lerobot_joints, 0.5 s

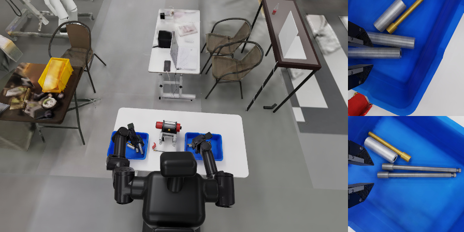R joints -16 -6 12 -73 -92 25 -78, 412 -175 58, 1 -1 -100, -82 -57 -1, 31. L joints -32 22 -7 -50 74 73 44, 429 293 60, 1 -11 -99, 38 -92 11, 31. Camera -139 14 1605, 49 0 -87, 4 -100 2
{"right_j1.pos": -15.5, "right_j2.pos": -5.7, "right_j3.pos": 11.7, "right_j4.pos": -72.6, "right_j5.pos": -92.1, "right_j6.pos": 24.7, "right_j7.pos": -78.0, "right_grip.pos": 30, "left_j1.pos": -32.5, "left_j2.pos": 21.8, "left_j3.pos": -6.7, "left_j4.pos": -50.4, "left_j5.pos": 74.0, "left_j6.pos": 72.7, "left_j7.pos": 43.7, "left_grip.pos": 30}

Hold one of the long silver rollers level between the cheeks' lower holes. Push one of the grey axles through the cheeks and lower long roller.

{"right_j1.pos": -17.9, "right_j2.pos": -9.4, "right_j3.pos": 19.1, "right_j4.pos": -67.9, "right_j5.pos": -96.8, "right_j6.pos": 19.8, "right_j7.pos": -74.1, "right_grip.pos": 31, "left_j1.pos": -33.3, "left_j2.pos": 23.6, "left_j3.pos": -10.8, "left_j4.pos": -46.2, "left_j5.pos": 70.0, "left_j6.pos": 69.5, "left_j7.pos": 31.6, "left_grip.pos": 29}
